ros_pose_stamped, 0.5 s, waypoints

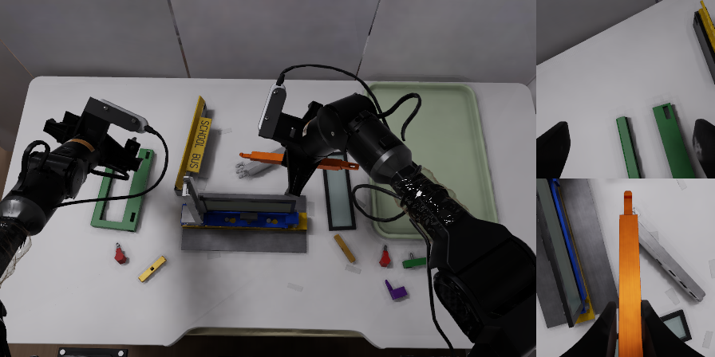R 367 -36 190, 17 31 -94, 96 -25 10, 14. L 412 292 181, 67 -1 -75, -32 -91 -28, 82. Camera 32 2 929, 37 0 -93, 2 -100 1
right_pose: {position: {x: 0.3669, y: -0.0355, z: 0.1900}, orientation: {x: -0.772, y: -0.610, z: -0.165, w: 0.069}}
right_gripper: {position: 0.0139}
left_pose: {position: {x: 0.4118, y: 0.2915, z: 0.1813}, orientation: {x: -0.912, y: 0.202, z: -0.349, w: 0.074}}
left_gripper: {position: 0.0824}

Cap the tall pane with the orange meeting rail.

right_pose: {position: {x: 0.3153, y: 0.0206, z: 0.1822}, orientation: {x: -0.695, y: -0.695, z: -0.129, w: 0.131}}
right_gripper: {position: 0.0000}
left_pose: {position: {x: 0.3640, y: 0.3106, z: 0.1000}, orientation: {x: -0.902, y: 0.092, z: -0.423, w: -0.002}}
left_gripper: {position: 0.0980}
